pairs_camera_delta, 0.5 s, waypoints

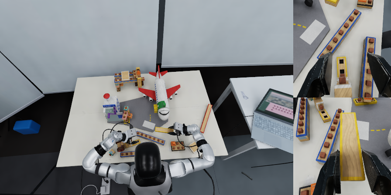R 158 232 1068, -85 16 51, 14 -86 49, 31. L -69 266 1009, 70 21 68, 25 82 -51, 51. Camera 1153, -2 -52 -85

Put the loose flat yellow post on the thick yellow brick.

R: position x=-72 y=+15 z=-9 rotation rx=-1.6 ry=-6.9 rz=-10.8 grip=-12 | L: position x=+0 y=+0 z=+0 rotation rx=+0.0 ry=+0.1 rz=+0.0 grip=+1
